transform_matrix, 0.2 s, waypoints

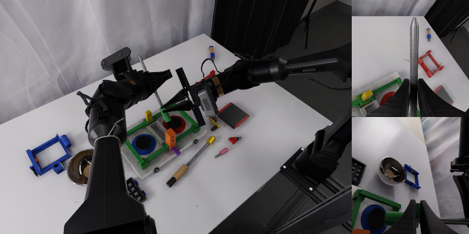R 325 12 231, 35 88 -31, 72 -5 70, 5. L 400 12 272, 50 -68 -53, -50 -73 46, 8. Camera 0 227 697, 49 -37 -79, -60 -80 0
right matrix: -0.602 0.715 0.355 0.325 0.467 -0.045 0.883 0.012 0.648 0.697 -0.307 0.231; gripper: 0.005
left matrix: 0.706 -0.500 0.502 0.400 -0.034 -0.731 -0.681 0.012 0.707 0.464 -0.533 0.272; gripper: 0.008

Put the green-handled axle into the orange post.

right gripper: 0.020
left matrix: 0.705 -0.501 0.502 0.400 -0.035 -0.731 -0.681 0.012 0.708 0.463 -0.533 0.272; gripper: 0.000
